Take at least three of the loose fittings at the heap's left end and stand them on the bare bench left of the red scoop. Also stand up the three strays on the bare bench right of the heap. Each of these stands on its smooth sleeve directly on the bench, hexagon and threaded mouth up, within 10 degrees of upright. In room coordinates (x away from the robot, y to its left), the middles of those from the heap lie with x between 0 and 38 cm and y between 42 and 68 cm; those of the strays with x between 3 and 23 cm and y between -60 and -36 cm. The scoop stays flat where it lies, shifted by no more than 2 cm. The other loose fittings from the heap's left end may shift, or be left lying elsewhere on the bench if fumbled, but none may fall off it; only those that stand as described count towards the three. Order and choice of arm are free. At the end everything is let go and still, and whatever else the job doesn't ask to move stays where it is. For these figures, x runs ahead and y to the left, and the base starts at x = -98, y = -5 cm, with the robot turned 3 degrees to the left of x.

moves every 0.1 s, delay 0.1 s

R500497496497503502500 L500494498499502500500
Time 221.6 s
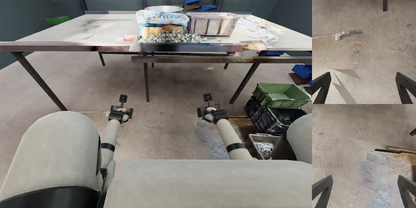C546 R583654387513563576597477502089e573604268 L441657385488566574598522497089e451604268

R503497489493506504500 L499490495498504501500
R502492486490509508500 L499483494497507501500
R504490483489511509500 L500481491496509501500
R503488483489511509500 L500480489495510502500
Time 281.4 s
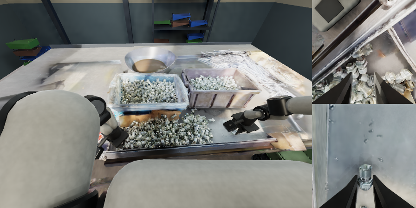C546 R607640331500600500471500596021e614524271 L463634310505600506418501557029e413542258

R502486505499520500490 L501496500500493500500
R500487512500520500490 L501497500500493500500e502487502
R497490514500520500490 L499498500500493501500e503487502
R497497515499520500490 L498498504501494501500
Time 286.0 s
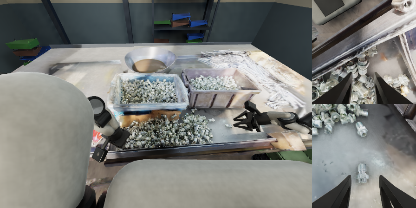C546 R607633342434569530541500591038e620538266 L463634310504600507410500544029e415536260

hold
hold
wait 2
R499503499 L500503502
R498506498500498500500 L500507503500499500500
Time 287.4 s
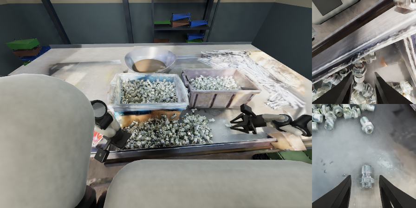C546 R604639341433570526538501593038e620542268 L463640311503600508410499543029e415540261

R498505502 L502505500
R499503503 L502504500
R500501503 L502503500
R501500503501501499462 L501501500500499500471
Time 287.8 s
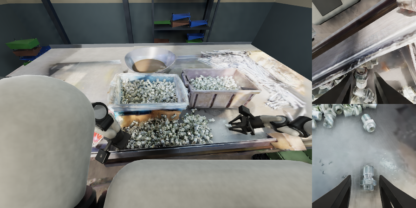C546 R603641341433570526537502593038e619544269 L463642311503600508410499543029e415541262

R501500502501501499462 L501500500500500499471
R501499502501501499475 L501499500500500499480
R500499501501500500480 L501499499500500500480
R500499501500500500480 L501499500500500500480
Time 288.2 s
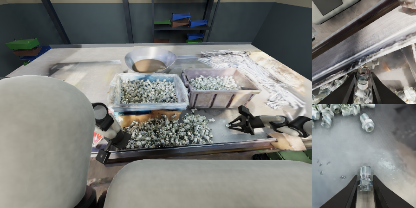C546 R604641341434570527538501592021e619544269 L463642311504600508410500543020e415541262

R500499500500500500480
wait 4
R501496500 L500495499
R500492500 L500490499
R501491500 L501479500
R502490500499501498490 L500470502
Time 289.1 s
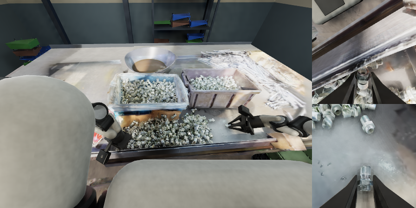C546 R603640341433569527537500593021e619543269 L464641310505600507410502543020e415540261

R504493499498501496490 L497472504499495502490
R503493500498501494490 L494480504498490503490
R503494501497501492490 L490485504496485503490
R503494501496501491490 L486486505495482503490
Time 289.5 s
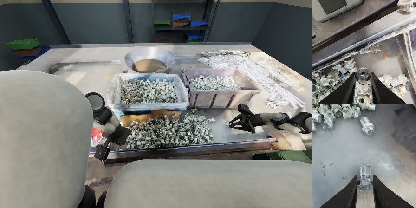C546 R603638341438574525538501592021e619539268 L464632310503600504406502534020e415535261

R504493502496501490490 L482487506494481502490
R504493501496501489490 L480487506494481502490
R504492501496501489490 L478489506494481502490
R504492501496501489490 L478490506494481501490
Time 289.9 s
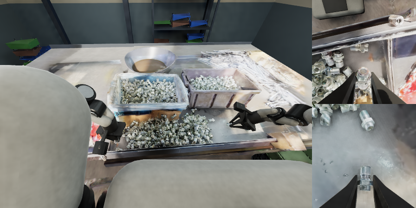C546 R604637341449583520539502592021e619534268 L457628311501600494400501509020e416531260

R505491501496502489490 L479492505494480500490
R504492501496501489490 L478491506494480500490
R503492502496501489490 L478491507494481500490
R503492502496501489490 L477492507494481500490
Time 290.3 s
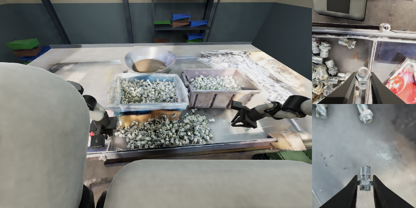C546 R606635341463592515542501591021e618529268 L450626312504599484402501481020e416529260

R500493503496500490490 L479493507495481499490
R500493503496500490490 L479493508495481498490
R501493502495501489490 L478492508495481498490
R500493501495500489490 L477493508495480498490
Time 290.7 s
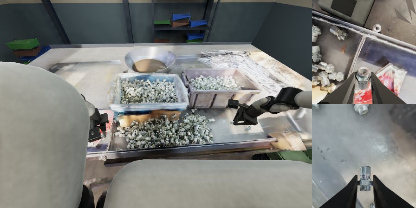C546 R608633341478597510543501590021e617526269 L442625313512597477410501455020e416529260

R499493502495500490490 L479494507495481497490
R500494501495500490490 L478494507496481497490
R501495500494500490490 L479495506496481496490
R500495499493500491490 L480495506495480495490
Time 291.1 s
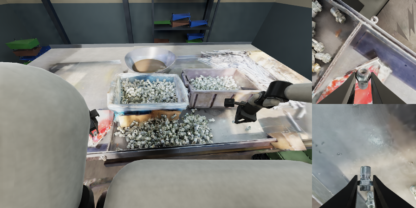C546 R609631342493600505545499589021e614525272 L434624316523594475426500433020e416529260

R500495500494501491490 L478495507496480495490
R501495500494501490490 L479496507497481495490
R503495500494501490490 L479497506497481495490
R503495501494500490490 L479497506497481495490
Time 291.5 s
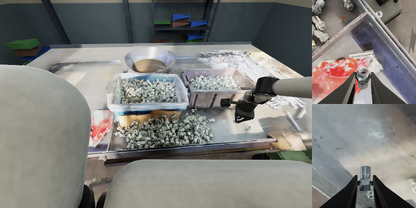C546 R610630342507600497545499589021e611525276 L425623317537590477447500415020e415531260

R504497501494500490490 L480496506497481494490
R503499500493501490490 L480496506498481494490
R503500499493501490490 L479497506498480494490
R502500500493501490490e490508514 L479497506499481494490
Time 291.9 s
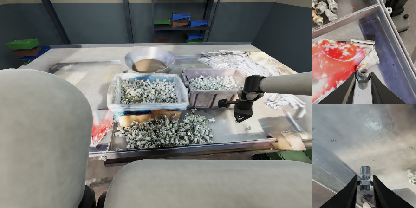C546 R612629342522597489546500589021e607526282 L418623319550585485472500404020e415533260

R501501500494501490490e490509514 L477497506499481494490
R500503499494502491490 L478497506499481494490
R499505496493501492490 L479498506500480493490
R499504497494501492490 L479498506501481493490
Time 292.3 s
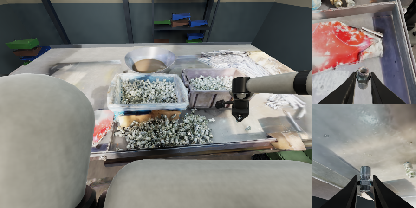C546 R613630343535592482547499588021e603529287 L410623321560580499499500400020e414536260

R499502499495501492490 L477498505501481494490
R499503498495501493490 L478497506501480494490
R498506498496501496490 L478497507502480494490
R498508497497501498490 L477498507503481494490
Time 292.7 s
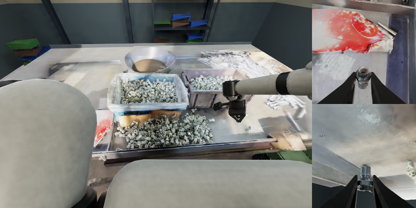C546 R613631343545587477547499588021e597532292 L401623323566573519529499404020e414539259

R500510496 L477498507504480494490
R500511496 L478498507504480494490
R500509498 L477499506504480495490
R499506500 L476500505503480495490
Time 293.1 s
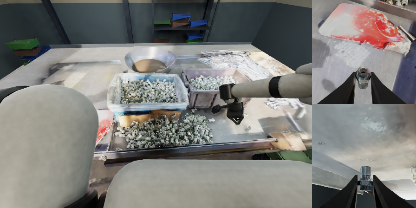C546 R614636342545586474548501588021e596535294 L392623326564565541554500416020e413542258

R499504500 L477501504504481495490
R500504500 L477501503504481495490
R500503501 L477502503504480496490
R500502501 L477502504505480496490
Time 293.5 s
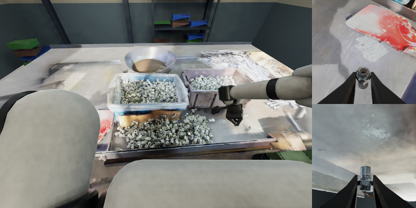C546 R613637342545586474549501587021e596536294 L385624328556559558572500431020e413543257

L478501505506481496490
R500501501 L480503505506481496490
L481505504506481497490
R500501501 L481505504506481497490
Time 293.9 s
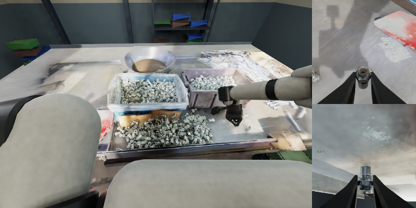C546 R613638342545585474549501587021e596537294 L375625329540551576589500453020e413546255

L481505504506481497490
R500501502 L481506505507481497490
L484508505507481498490
R500501501 L488510504507481499490
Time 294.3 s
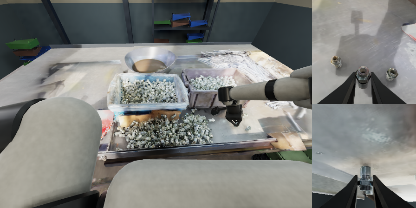C546 R614638342545585474549501587021e595537294 L366628330518543588598500480020e413548254

L495510504506484499490
L497509503506487499490
L499511503504493499490
L500513502502497500490
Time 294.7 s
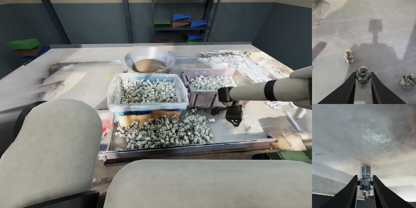C546 R614639342545585474549501587021e595538294 L363633331500537593600500500020e414552254

L500511502
L500506503
L499503503
L500503503
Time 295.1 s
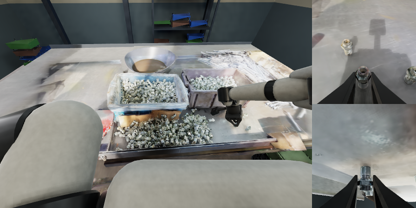C546 R614639342545585474549501587021e595538294 L363638331498536593600500502020e415558255

L500503503
L501504503
L502505502
L503504501
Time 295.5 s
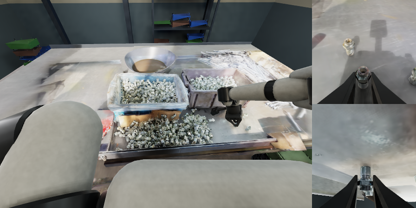C546 R614639342545585474549501587021e595538294 L362639331497535594600501503020e416560256

L503503500
L503503500
L504503500
L504503500
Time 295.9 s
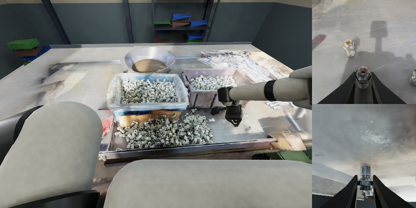C546 R614639342545585474549501587021e595538294 L362639332497534594600501503020e416561256

L502502500
L501502499
L503502500
L502502499
L501502499
R500498500500500500536 L501500499499501499536
R500497500500500500536 L502499499499501499536
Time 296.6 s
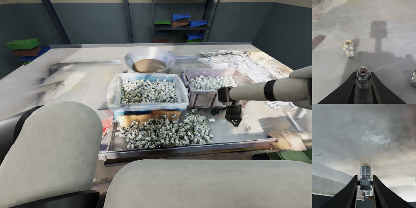C546 R614639342545585474549501587022e595538294 L362639332497534594600501502022e416561256

R500497500500500500532 L501498499500500500531
R500498499500500500512 L497491503502499501511
R500494499 L497488502
R500488500 L497484499
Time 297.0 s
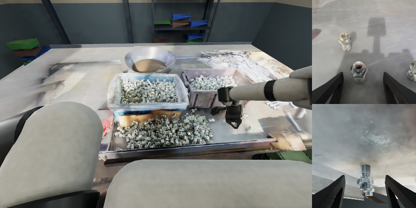C546 R613639342545586474549501587054e595537294 L364641331499536593600499501054e416561255

R497478501 L497477496
R498472500 L494470494
R499467498 L490463489502499503500
R500465496499503500500 L488460486502499503500
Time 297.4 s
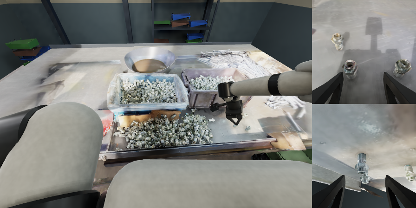C546 R612631344546586477546499589054e595532294 L367638327501537593600497500055e414555253

R502473495499503500500 L490468488502499503500
R504482494 L491477492502498503500
R504489492 L493483496503499502500
R503492490498502501500 L496487496
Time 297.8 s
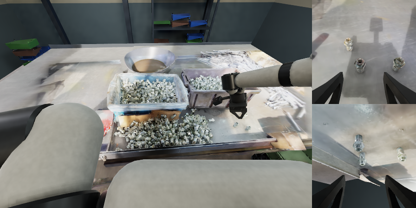C546 R612621345546586477547498588054e596525292 L364631321499538593600499501055e413547251

R502492492498502501500 L495486497503499501500
R502491494 L495488495
R502492493 L494486496
R502494492 L494486498502499502500
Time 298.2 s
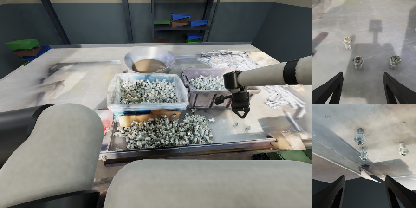C546 R613619344547585477547498588054e596523291 L365630319500537593600498501055e413546250

R501496493 L495488500
R500499494 L495489502
R499500494 L495489503502499502500
R499501494 L494489503502499502500
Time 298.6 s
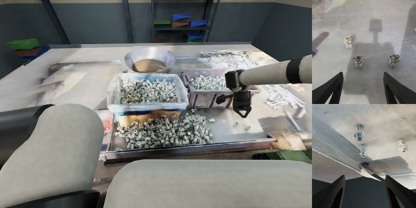C546 R614617344546585476548498588054e597522290 L365630318500537593600498501055e412545250

R500500496 L495489503502499502500
R500499498 L496492502
L497494502
L498496502
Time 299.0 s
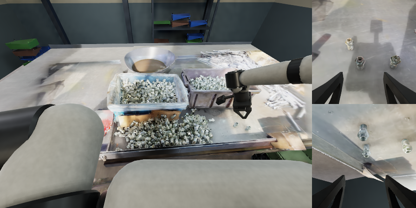C546 R614618343546585475548500587054e597522290 L365628318499537593600499501055e412544250

L498497501
L499498500
hold
hold
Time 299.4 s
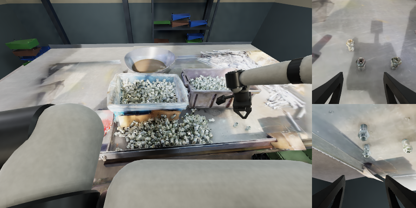C546 R614618343545585475549500587054e597522290 L364628319499536593600500502055e412544250

hold
hold
hold
hold
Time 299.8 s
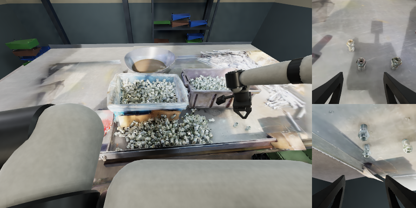C546 R614618343545585475549500587054e597522290 L364628319499536593600500502055e412544250

hold
hold
hold
hold
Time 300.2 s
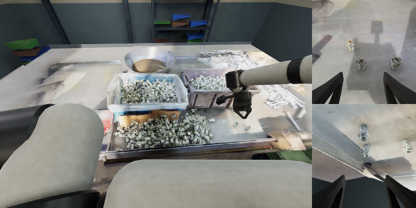C546 R614618343545585475549500587054e597522290 L364628319499536593600500502055e412544250

hold
hold
hold
hold
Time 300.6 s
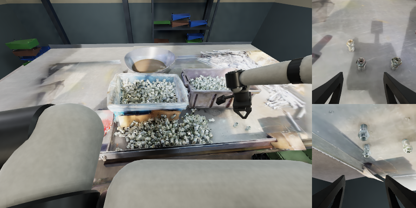C546 R614618343545585475549500587054e597522290 L364628319499536593600500502055e412544250

done
